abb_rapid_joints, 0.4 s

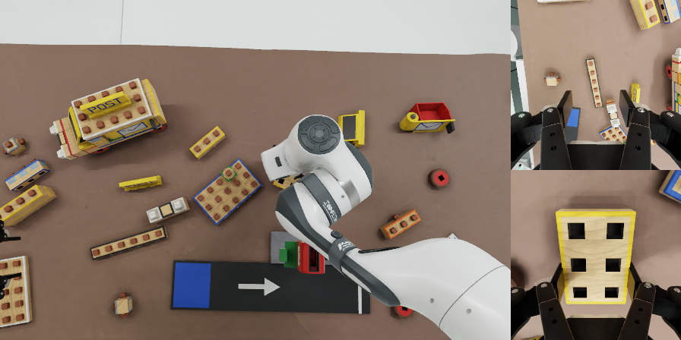R joints 9 31 20 -100 -14 129 -119, 588 -111 19, -1 -2 -100, 43 90 -2, 64. L joints 4 -31 -6 -132 -3 101 -94, 389 409 292, -1 0 -100, 99 12 -1, 57. Camera 450 10 878, 15 -2 -99, 0 -100 2
T_ROB_R: MoveAbsJ [8.6,31.1,19.9,-100.3,-13.8,129.2,-118.6], vmax, fine, tool0;
T_ROB_R: g_MoveTo 64.0;
T_ROB_L: MoveAbsJ [3.9,-31.5,-5.7,-131.7,-3.3,100.8,-94.2], vmax, fine, tool0;
T_ROB_L: g_MoveTo 57.1;

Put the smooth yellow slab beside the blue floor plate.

T_ROB_R: MoveAbsJ [8.0,31.6,19.9,-101.9,-13.5,132.2,-118.7], vmax, fine, tool0;
T_ROB_R: g_MoveTo 24.4;
T_ROB_L: g_MoveTo 57.3;
